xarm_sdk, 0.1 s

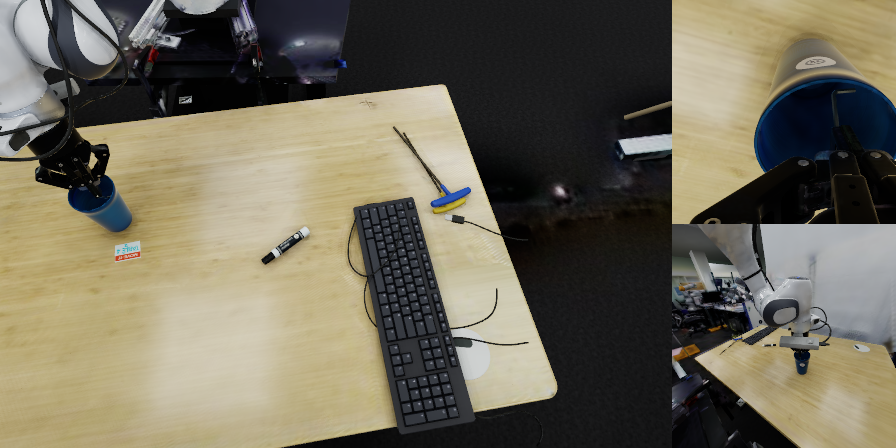R 561 -131 121, 17 10 -98, -42 91 2, 2. Camera 995 311 820, -45 1 -89, 2 100 1
arm.set_servo_cartesian([561.0, -131.5, 121.0, 178.9, 11.4, -155.3])
arm.set_gripper_position(21)

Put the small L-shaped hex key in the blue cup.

arm.set_servo_cartesian([574.0, -134.8, 99.1, 180.0, 12.0, -154.9])
arm.set_gripper_position(1)
